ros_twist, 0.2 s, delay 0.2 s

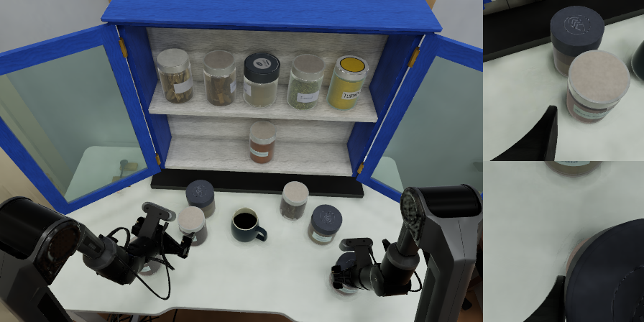R 232 -283 79, 38 5 -92, 10 -99 -1, 86. L 294 191 182, 71 -29 -65, -37 -93 0, 99. Camera -90 4 965, 62 2 -79, 4 -100 0

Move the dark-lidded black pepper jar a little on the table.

right_twist: {linear: {x: 0.002, y: 0.000, z: -0.014}, angular: {x: 0.00, y: -0.02, z: 0.00}}
right_gripper: {position: 0.074}
left_twist: {linear: {x: 0.000, y: 0.000, z: 0.000}, angular: {x: 0.00, y: 0.00, z: 0.00}}
left_gripper: {position: 0.100}
